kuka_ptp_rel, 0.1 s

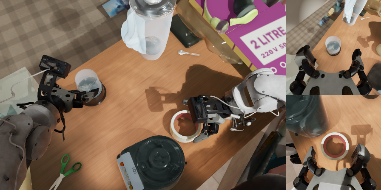R joints -118 16 104 -114 -17 -35 11, 374 -213 57, 25 72 -65, 94 -33 -1, 119. L joints 148 67 -133 -78 -26 -11 1, 618 27 152, 56 -66 -50, -76 -64 0, 120. Camera 205 45 847, 37 -21 -90, -50 -87 0

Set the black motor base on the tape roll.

R: PTP_REL {A1 6.28, A2 -2.51, A3 -2.32, A4 -0.43, A5 3.17, A6 -2.17, A7 5.63}
R: GRIP(120.2)
L: GRIP(120.2)
